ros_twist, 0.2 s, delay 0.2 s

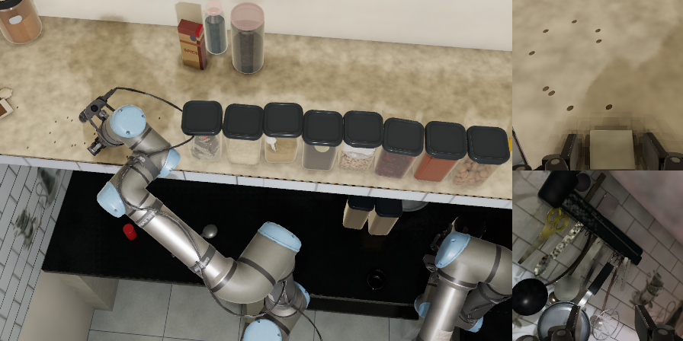R 538 -236 451, 97 -13 23, -24 -80 56, 50. L 338 869 878, 22 52 -82, 92 -39 0, 60. Camera -325 240 2228, 45 12 -89, 27 -96 0

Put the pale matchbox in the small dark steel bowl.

right_twist: {linear: {x: 0.000, y: 0.000, z: 0.000}, angular: {x: 0.00, y: 0.00, z: 0.00}}
right_gripper: {position: 0.050}
left_twist: {linear: {x: 0.000, y: -0.001, z: 0.004}, angular: {x: 0.04, y: 0.00, z: 0.00}}
left_gripper: {position: 0.035}
